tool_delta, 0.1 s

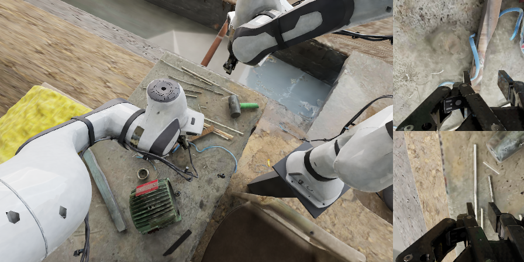R 141 616 496, -4 100 4, -57 1 -82, 24. L -65 666 209, 0 100 0, -56 0 83, 40. Camera 756, 0 94 34, 100 0 0

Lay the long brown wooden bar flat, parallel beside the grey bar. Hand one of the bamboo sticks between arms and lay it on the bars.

R483503525499505496501 L470499502500501513501
